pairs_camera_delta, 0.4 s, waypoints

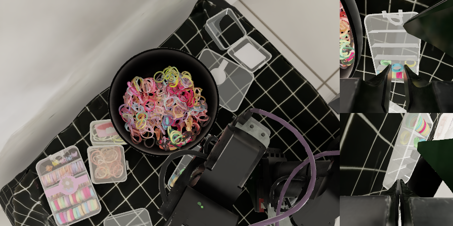R 102 79 774, -81 8 58, -59 -10 -80, 0. L 50 110 755, 13 -19 97, 81 59 0, 19. Camera 792, -1 -17 -99

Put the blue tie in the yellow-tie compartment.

R: position x=+2 y=+3 z=+4 rotation rx=-0.1 ry=+0.8 rz=-0.9 | L: position x=+1 y=-3 z=-5 rotation rx=+0.7 ry=+0.5 rz=-0.3 grip=-14
